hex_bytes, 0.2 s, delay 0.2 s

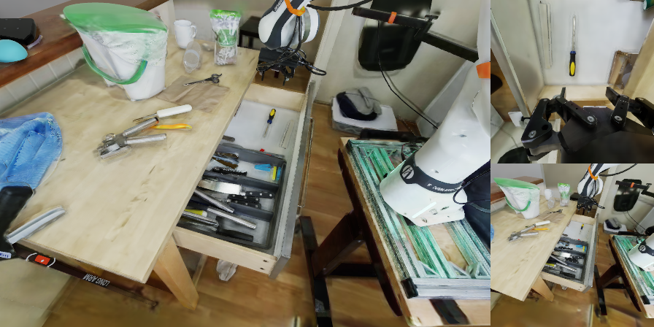R 149 484 874, 1 99 14, -97 -3 25, 88. Camera 463, 5 76 65, 100 -7 0

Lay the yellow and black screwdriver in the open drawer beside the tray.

7EF7FD7078087FA7FF011
